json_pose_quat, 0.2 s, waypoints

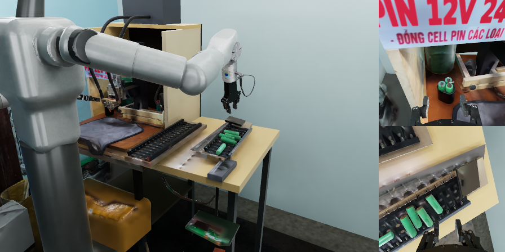R 588 -311 138, 33 10 -94, 94 -16 31, 29. L 364 324 107, 94 7 -34, 7 -100 0, 56. Camera -418 -939 515, 71 60 -36, 65 -76 0
{"right": {"position": [0.588, -0.311, 0.138], "rotation": [0.071, 0.745, 0.643, 0.160], "gripper": 0.029}, "left": {"position": [0.364, 0.324, 0.107], "rotation": [0.019, -0.818, -0.031, -0.574], "gripper": 0.056}}

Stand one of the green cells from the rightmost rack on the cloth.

{"right": {"position": [0.598, -0.291, 0.118], "rotation": [0.100, 0.657, 0.742, 0.090], "gripper": 0.028}, "left": {"rotation": [0.019, -0.818, -0.031, -0.575]}}
